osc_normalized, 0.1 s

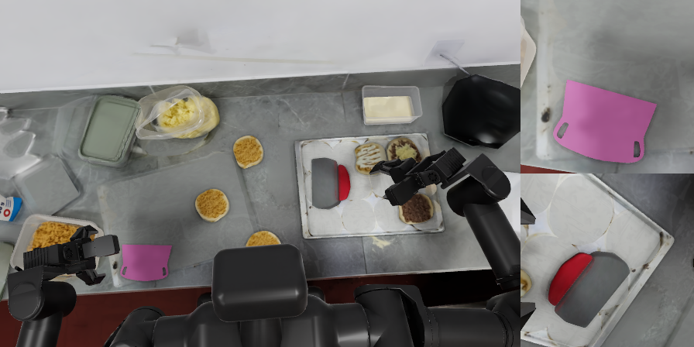R 358 -350 139, 11 45 -89, 82 46 33, 69. L 216 421 112, 15 -17 -97, -98 -18 -12, 107. Camera 56 -6 1245, 30 -1 -95, -6 -100 -1

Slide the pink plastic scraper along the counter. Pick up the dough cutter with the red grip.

[0.011, 0.019, -0.041, -0.071, -0.005, 0.106, -0.21, -0.004, -0.013, -0.048, 0.062, 0.032, -0.044, -1.00]
